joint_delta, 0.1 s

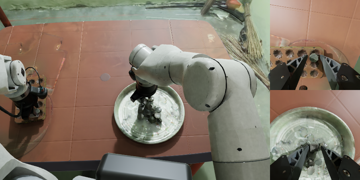R joints -160 103 116 -65 134 47 14, 454 20 37, -1 0 -100, 79 -61 0, 39. L joints 130 49 -74 -97 -63 4 -33, 339 443 55, 0 0 -100, -95 -33 0, 39. Camera 5 2 856, 51 7 -85, 14 -99 0

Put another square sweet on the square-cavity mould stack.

R494502496504506498496461 L500500500500500500500501
